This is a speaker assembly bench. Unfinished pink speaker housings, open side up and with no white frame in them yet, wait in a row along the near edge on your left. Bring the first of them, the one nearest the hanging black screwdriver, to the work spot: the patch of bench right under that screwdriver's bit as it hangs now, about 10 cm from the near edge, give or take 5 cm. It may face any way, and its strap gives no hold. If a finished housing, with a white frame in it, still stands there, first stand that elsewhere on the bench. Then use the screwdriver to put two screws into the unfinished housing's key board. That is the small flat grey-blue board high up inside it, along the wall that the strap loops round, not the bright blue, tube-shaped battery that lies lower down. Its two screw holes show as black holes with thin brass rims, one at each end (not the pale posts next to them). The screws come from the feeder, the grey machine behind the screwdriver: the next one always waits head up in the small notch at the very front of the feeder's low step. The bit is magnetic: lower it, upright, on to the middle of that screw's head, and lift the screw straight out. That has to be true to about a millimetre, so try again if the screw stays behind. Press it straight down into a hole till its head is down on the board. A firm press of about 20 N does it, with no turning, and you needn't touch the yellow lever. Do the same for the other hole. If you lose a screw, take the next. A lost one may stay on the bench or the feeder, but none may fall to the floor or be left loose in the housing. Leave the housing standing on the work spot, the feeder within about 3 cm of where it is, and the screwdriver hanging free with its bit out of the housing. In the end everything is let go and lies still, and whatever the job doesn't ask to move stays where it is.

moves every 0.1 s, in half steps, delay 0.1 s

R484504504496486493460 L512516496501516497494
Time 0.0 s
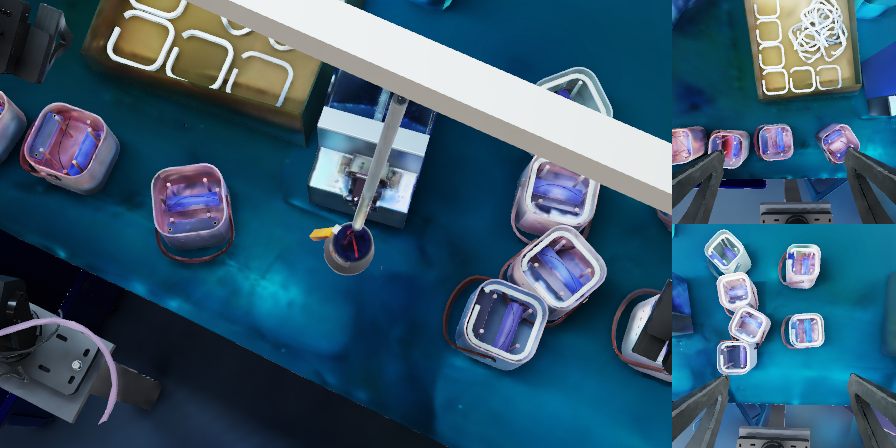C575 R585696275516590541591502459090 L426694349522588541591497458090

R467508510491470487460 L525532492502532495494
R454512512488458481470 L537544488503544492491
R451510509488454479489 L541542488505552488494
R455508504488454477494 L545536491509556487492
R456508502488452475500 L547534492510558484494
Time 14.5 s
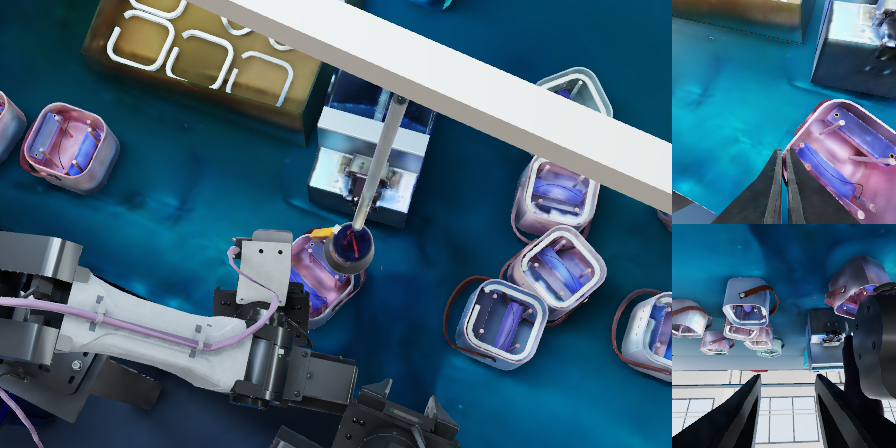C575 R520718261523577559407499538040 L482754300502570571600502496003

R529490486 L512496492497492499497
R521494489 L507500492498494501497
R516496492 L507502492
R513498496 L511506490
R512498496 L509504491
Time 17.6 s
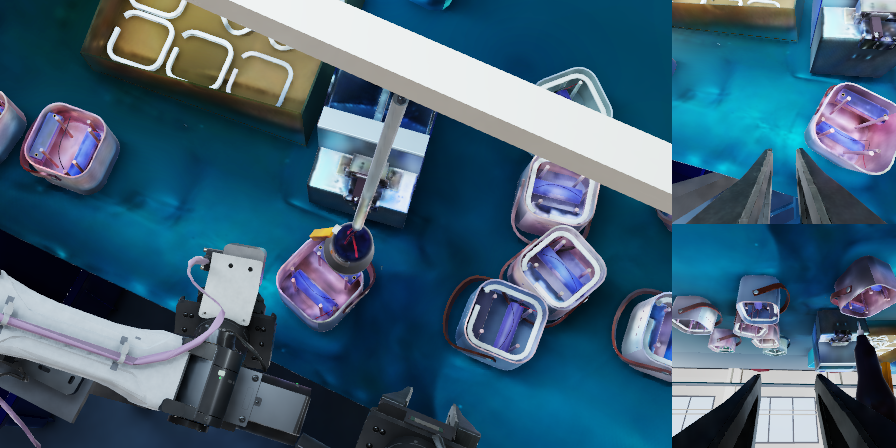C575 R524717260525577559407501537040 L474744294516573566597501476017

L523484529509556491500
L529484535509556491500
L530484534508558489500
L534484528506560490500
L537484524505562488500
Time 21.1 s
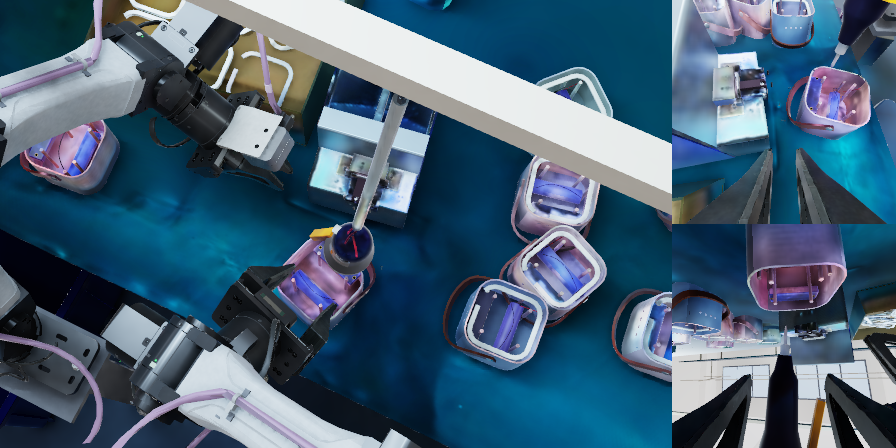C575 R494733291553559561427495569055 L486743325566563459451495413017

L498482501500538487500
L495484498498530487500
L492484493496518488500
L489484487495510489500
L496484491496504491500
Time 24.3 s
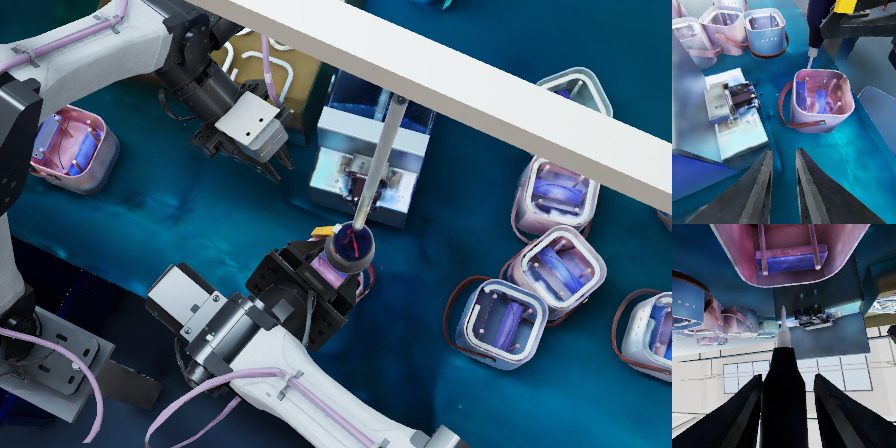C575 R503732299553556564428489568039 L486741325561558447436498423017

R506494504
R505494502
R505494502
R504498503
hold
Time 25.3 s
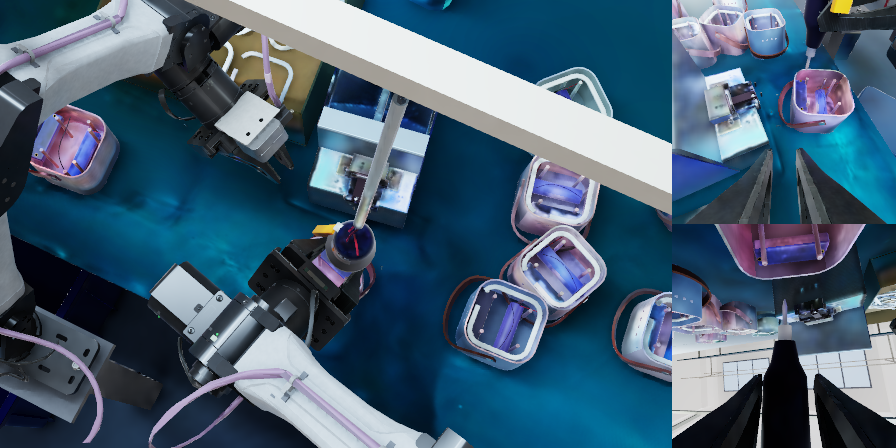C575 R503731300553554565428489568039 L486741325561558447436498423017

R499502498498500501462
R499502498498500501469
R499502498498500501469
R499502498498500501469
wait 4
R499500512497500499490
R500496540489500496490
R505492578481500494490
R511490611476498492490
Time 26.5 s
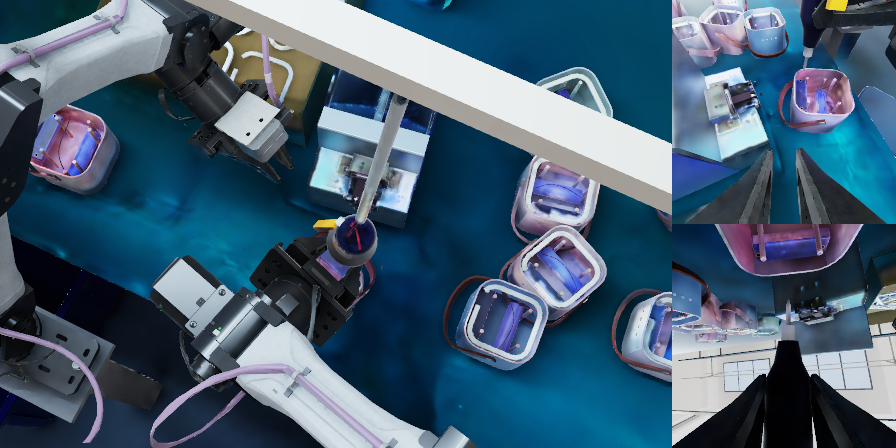C575 R504729304554556563429490569032 L486741326561558447436498423017

R518498612472494489490
R514508582472490489490
R501516542477488489490
R489526514480486492490
R486530503481488494490
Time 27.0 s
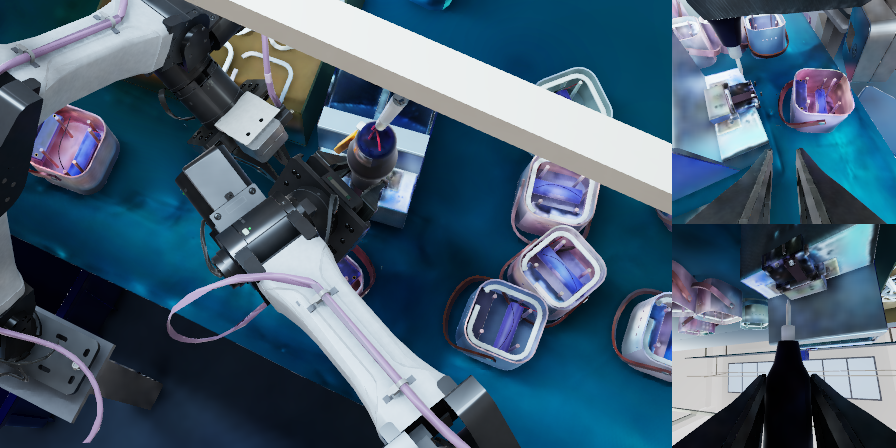C575 R509725320557558559430496571032 L486741326561558447436498423017

R485530501485490496490
R486530503487492497490
R486528503487494497490
R487526502490494498490
R489518501493496499490
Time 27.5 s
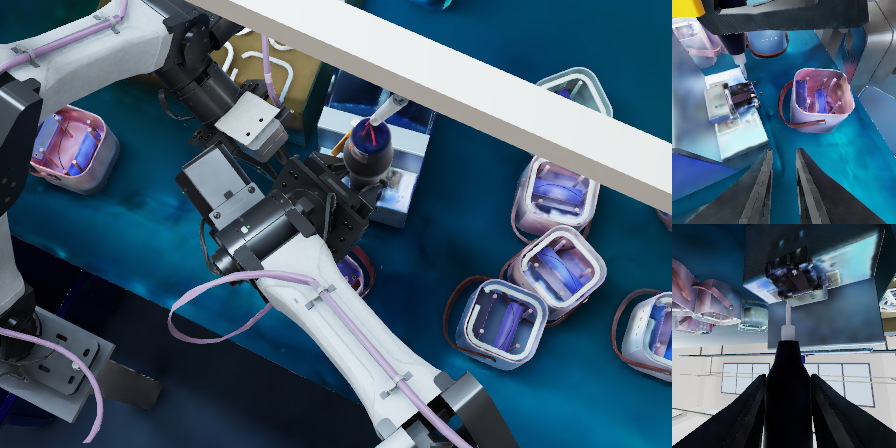C575 R508728320556560557428501569032 L486741326561558447436498423017

R493506499
R496500500
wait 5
R499500503
hold
R499502503
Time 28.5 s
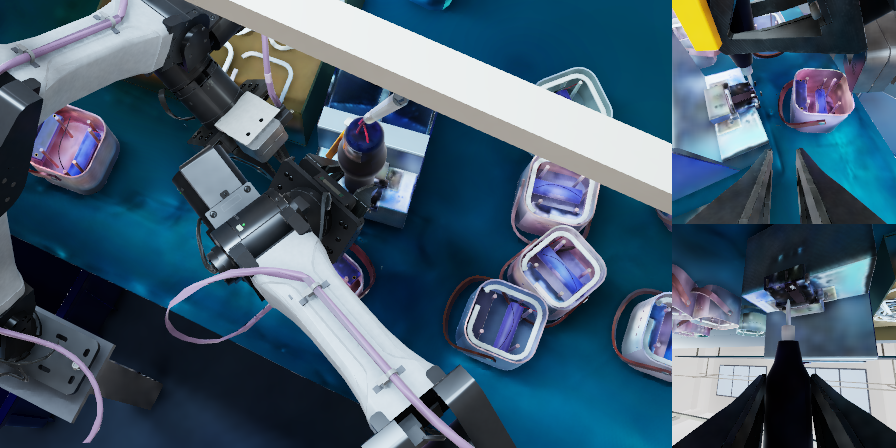C575 R507729320555561557427502568032 L486741326561558447436498423017

R501504502503500501490
R501504502
R501504502
R503506501
R504508500
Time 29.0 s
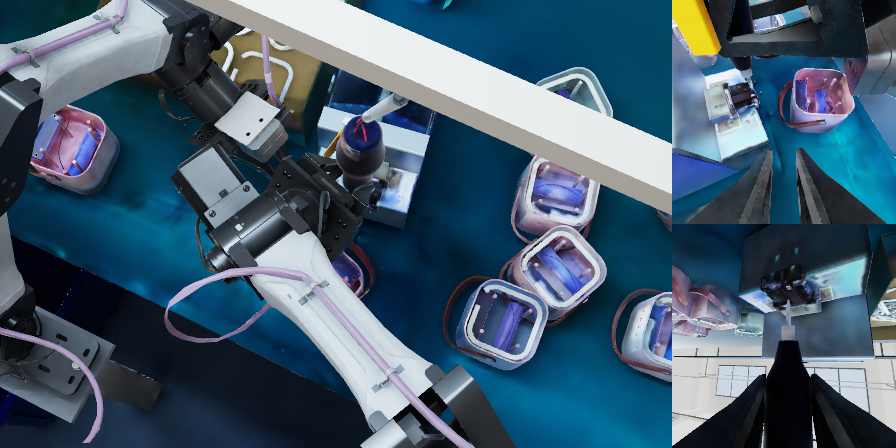C575 R507729321554561557427502568032 L486741326561558447436498423017

R504510500
R505508497
R505506497
R505506497
R505506497
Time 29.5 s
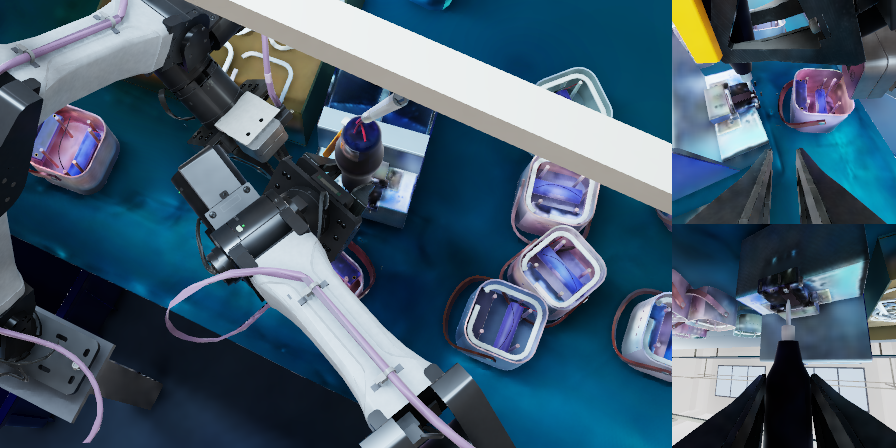C575 R507730321554561558426501568032 L486741326561558447436498423017

R507504496
R505504497
R505500497
R504498498
R504498498
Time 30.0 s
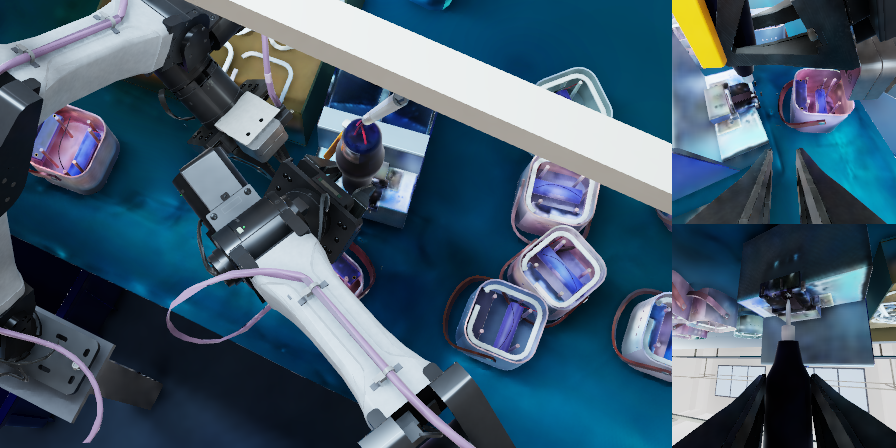C575 R507731321554561557426502568032 L486741326561558447436498423017

R504498498
R503496501
R503496501
R500496500
R500496500
R500494500
R503496501
R501496502
hold
R500498500
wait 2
R501500502
R501500502503502501490
hold
R500502500
hold
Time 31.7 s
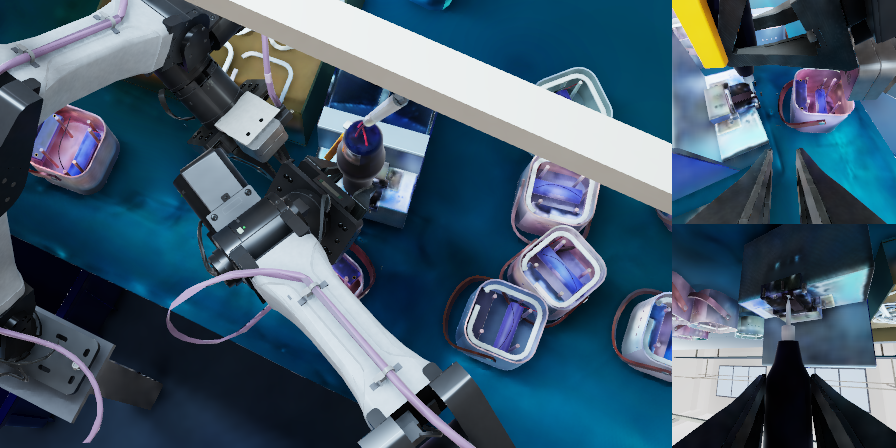C575 R507732320554561557427501568032 L486741326561558447436498423017

hold
R501504502
hold
hold
hold
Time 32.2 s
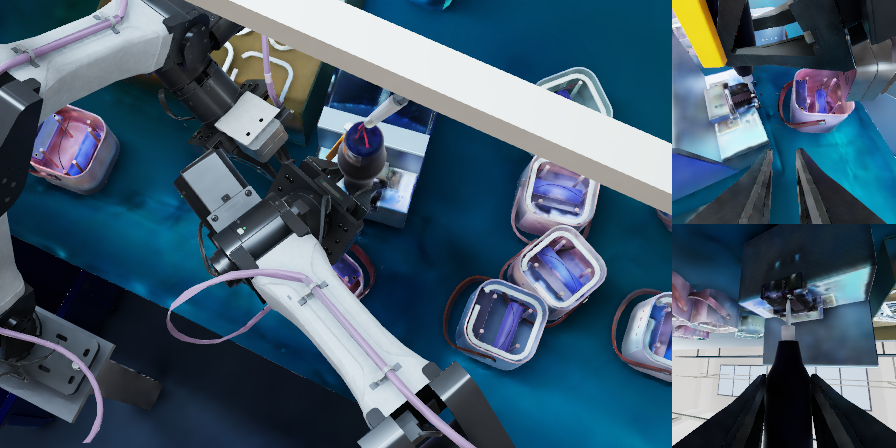C575 R507732321555560558427501569032 L486741326561558447436498423017

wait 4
R499504498
R499504498
R499504498
hold
hold
hold
R500504500
R500504500
R500506500
R500506500
R499506498
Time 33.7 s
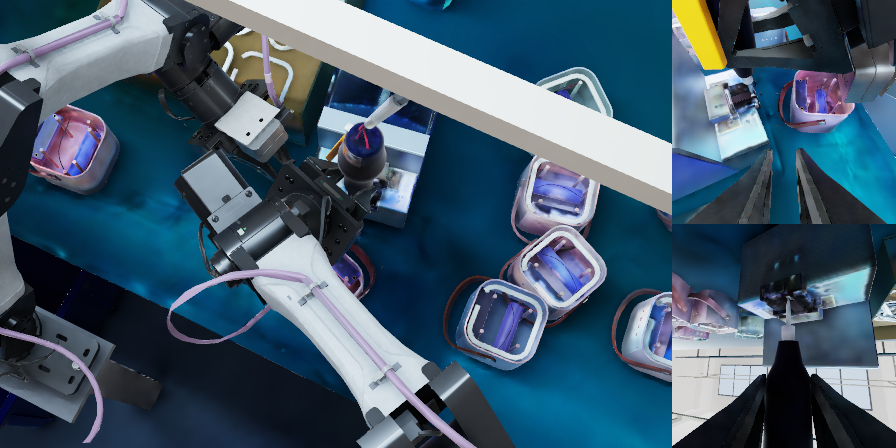C575 R507732321555560558427501569032 L486741326561558447436498423017

R497504499
R498504501
R500504500
R500504500
R498504501
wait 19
R501502497
R501506497
R501506497
R501506497
R501486497504498503490
R504466498507500505490
R504468498507500505490
R503468496505500506490
R503468496507498505490
R501468497507498505490
R501468497507498505490
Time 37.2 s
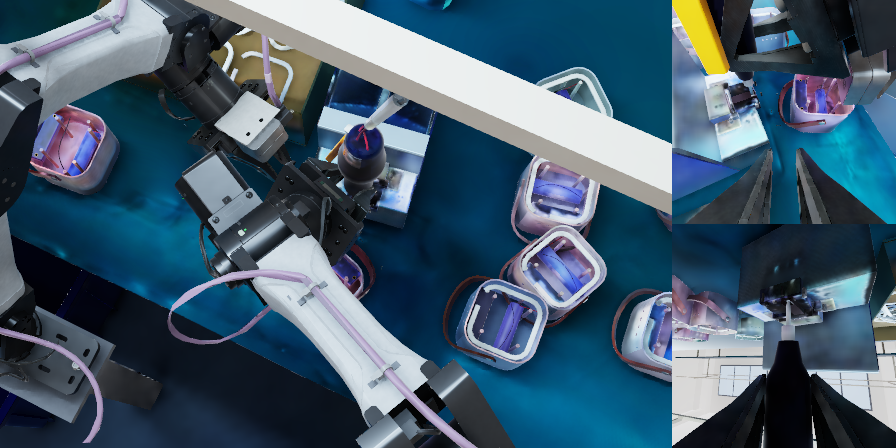C575 R507733321555560558427500568032 L486741326561558447436498423017

R501468497507500505490
R504470498507500505490
R504474500506502504490
R504484500
R503494501
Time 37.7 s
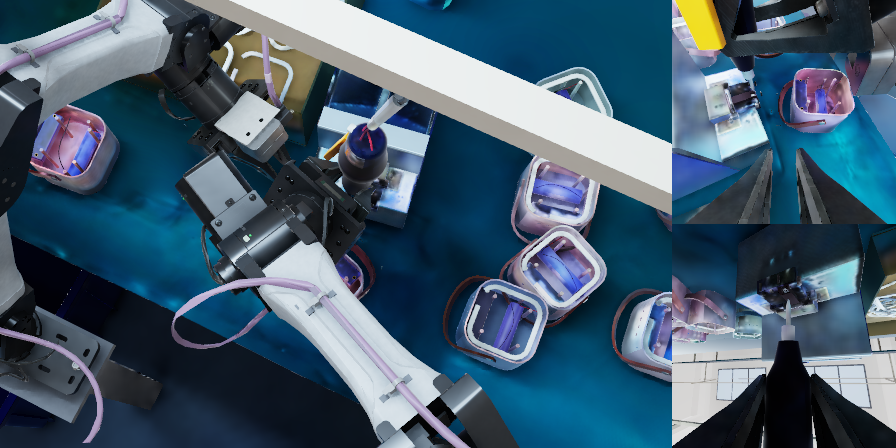C575 R507729320552561560426496568032 L486741326561558447436498423017

hold
R504498503
R503498501
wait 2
R504498503
R502498504
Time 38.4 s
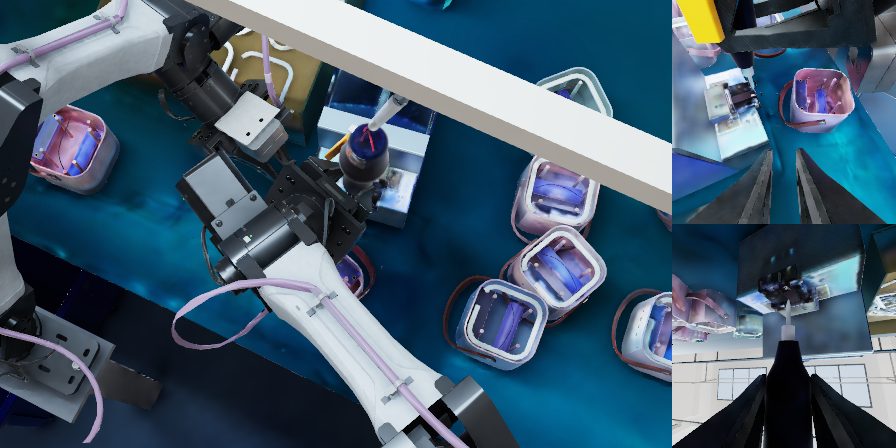C575 R507729320552561560427496568032 L486741326561558447436498423017

hold
hold
hold
hold
hold
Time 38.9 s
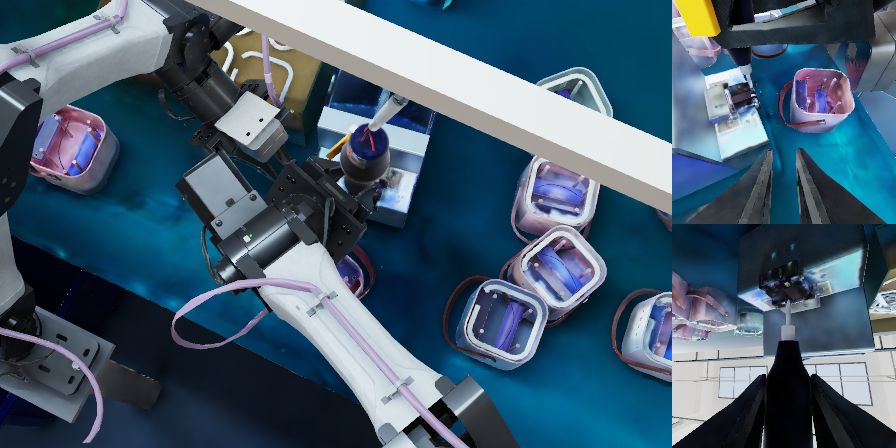C575 R507728320553560560427496568032 L486741326561558447436498423017

hold
R498504501
R498504501
R500506500
R500506500
R500506500
R500508500
R502510499
R502510499
R503512496
R503512496
R503514496
R502516495
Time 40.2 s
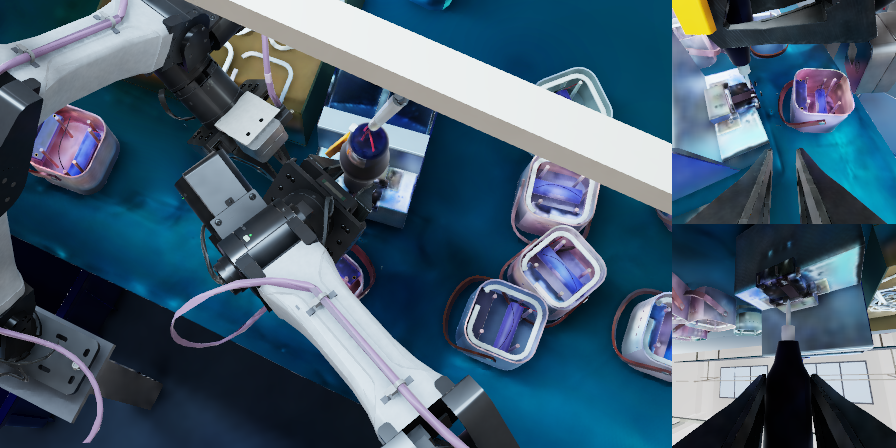C575 R507728320553560560427495569032 L486741326561558447436498423017

R504516494
R504518494
R504518494
R504516494495498498490
R505518493494498496490
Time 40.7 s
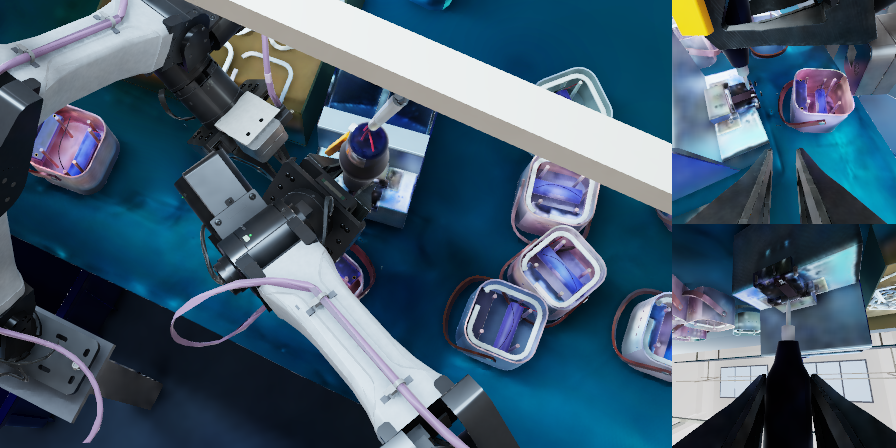C575 R507728321553560561427494569032 L486741326561558447436498423017

R505518493494498496490
R503516492495498498490
R502512495
R502506495
R500504496
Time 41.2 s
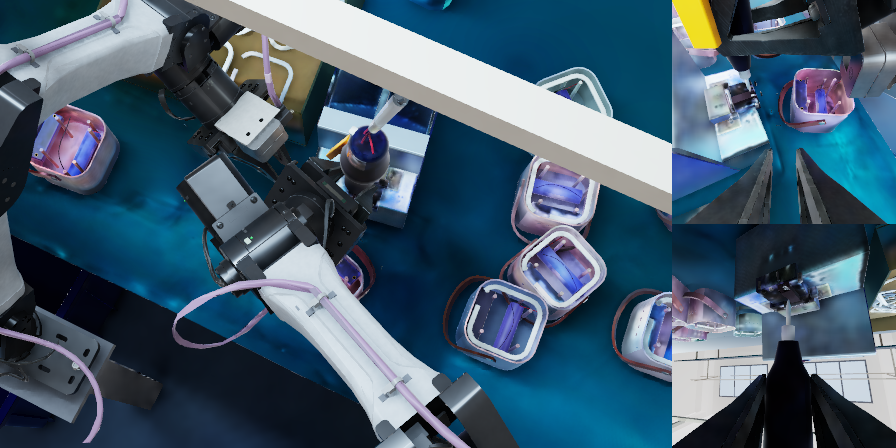C575 R508730320553559561427495568032 L486741326561558447436498423017

hold
hold
hold
hold
hold
hold
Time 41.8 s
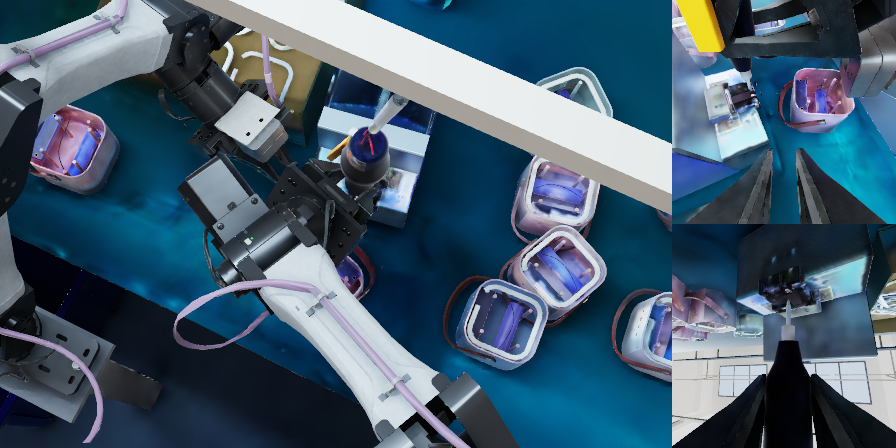C575 R508731320553560560427496568032 L486741326561558447436498423017

R499500498
hold
R500500500
R500500500
hold
R500500500
hold
R500500500
R500500500
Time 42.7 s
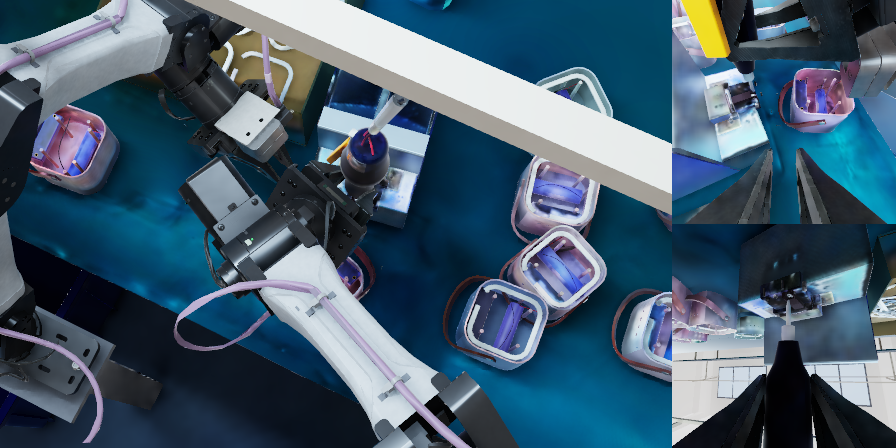C575 R508731320553560560427497568032 L486741326561558447436498423017

R500500500
hold
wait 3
R501498502
hold
R501500502
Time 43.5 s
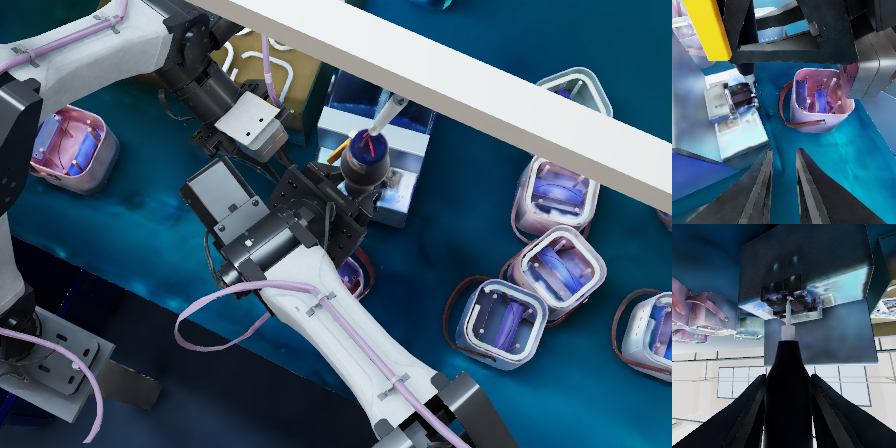C575 R508732320553560560427497568032 L486741326561558447436498423017

hold
hold
R503500501
hold
hold
hold
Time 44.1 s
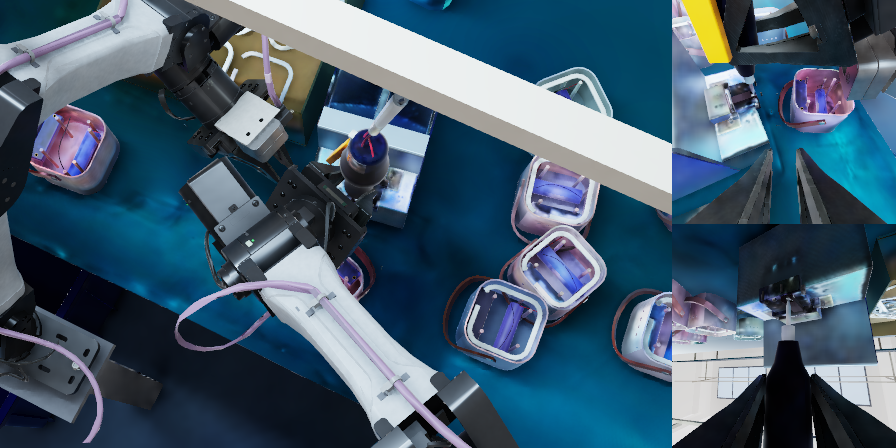C575 R507732320552560560427496568032 L486741326561558447436498423017

hold
hold
R503500501
hold
R503502501
hold
hold
R503502501
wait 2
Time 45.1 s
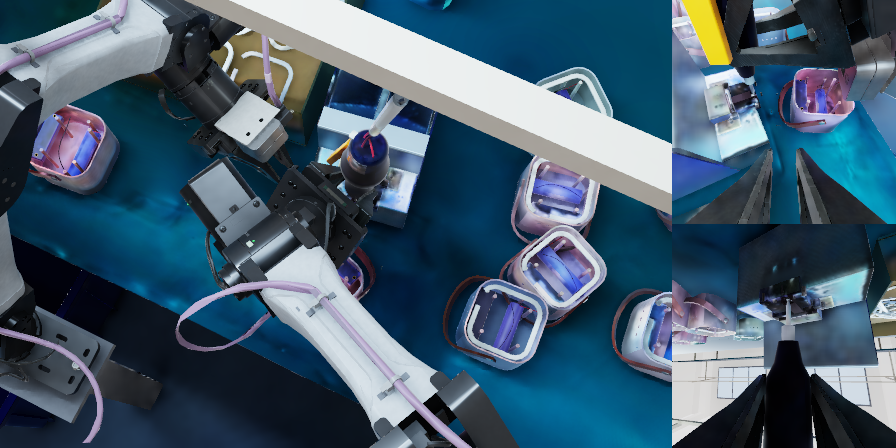C575 R508733320552560560427496568032 L486741326561558447436498423017

R500502500
hold
R500504500
R500502500
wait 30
R502504499
R502506499
R502506499
R502506499
R502486499504502504490
R502468499508502507490
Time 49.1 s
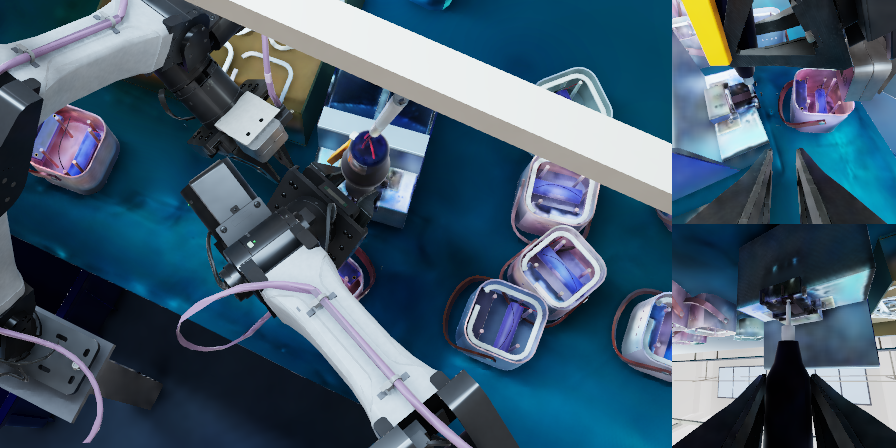C575 R508733320553560560427496568032 L486741326561558447436498423017

R501468497508500507490
R501468497507500505490
R502470499507500505490
R500470500505500506490
R500472500505500506490
R500472500505500506490
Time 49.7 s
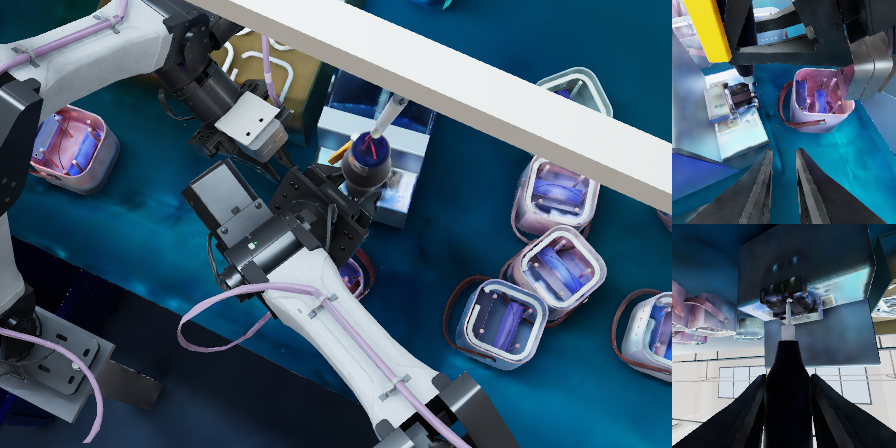C575 R508732320552560561427495568032 L486741326561558447436498423017

R500474500505500506490
R500480500
R498492501
hold
hold
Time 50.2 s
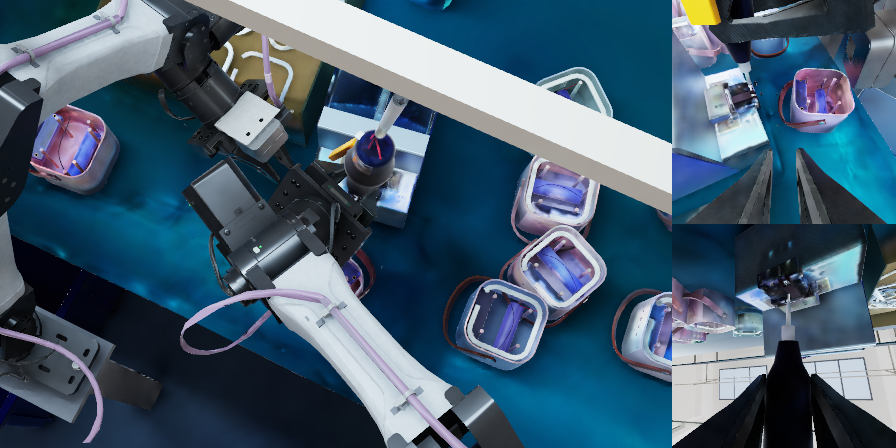C575 R508728319551559562427492568032 L486741326561558447436498423017

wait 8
R496508488498500496490
R488522457493502490490
R482536415488502481490
R481544382487500469490
R489542374488498462490
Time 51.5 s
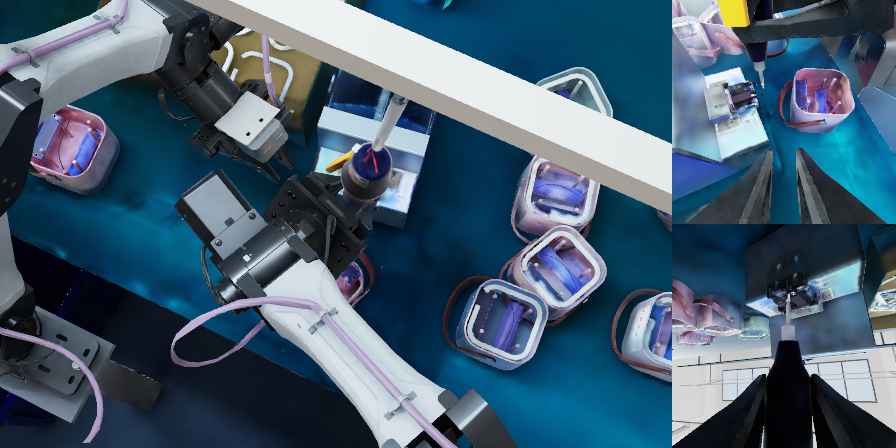C575 R504730312552560561428493569032 L486741326561558447436498423017

R507534398489498461490
R523522439493502468490
R528512471496502475490
R526508485496500478490
R521508488496498479490
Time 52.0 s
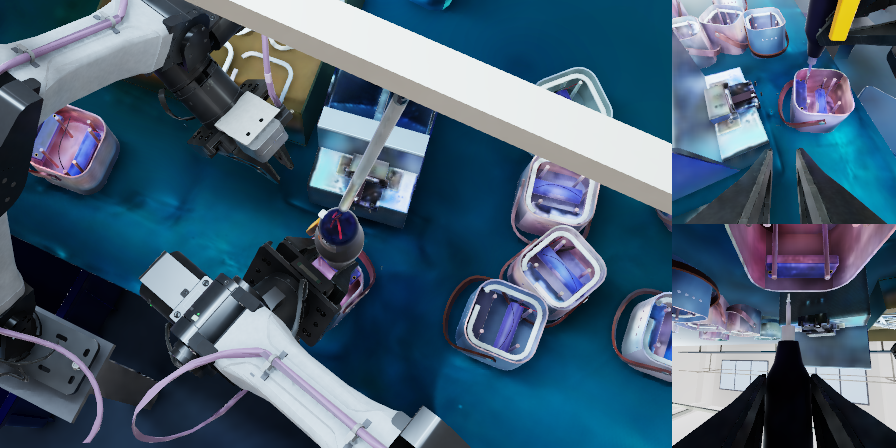C575 R503734300557558559427502569032 L486741326561558447436498423017

R520508490496498479490
R518508491496498479490
R515506490496498482490
R510506493496498488490
R506504495496498493490
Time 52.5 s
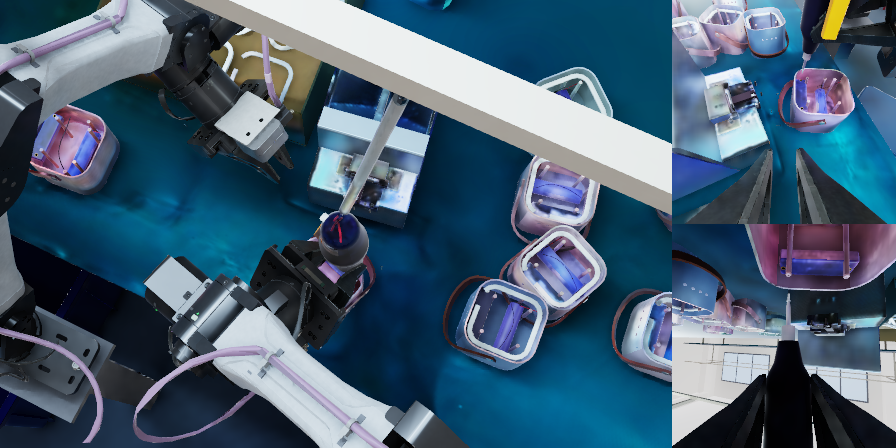C575 R505735299561554558428507569032 L486741326561558447436498423017

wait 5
R497504499
R497506499
R496506497
R496506497
R496508497501498502490
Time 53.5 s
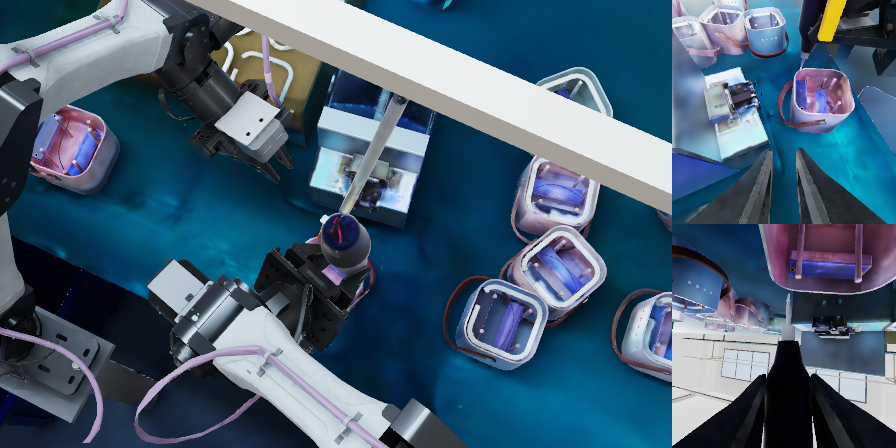C575 R506735299562553558428509569032 L486741326561558447436498423017

R496508497
R495508498
R489504501503498505490
R490504503504498507490
R490504503504498507490
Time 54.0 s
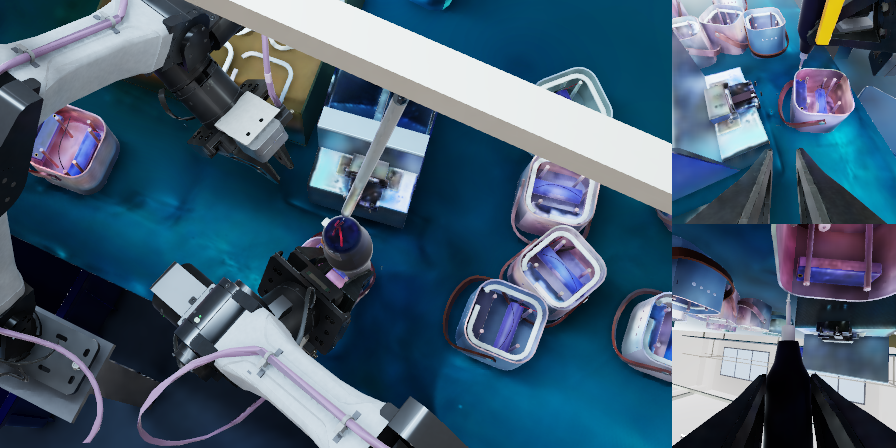C575 R507737298563553558428511568032 L486741326561558447436498423017

R490506503504498507490
R489504501504498507490
R489504501504498507490
R489504501502500508490
R487502502503500510490
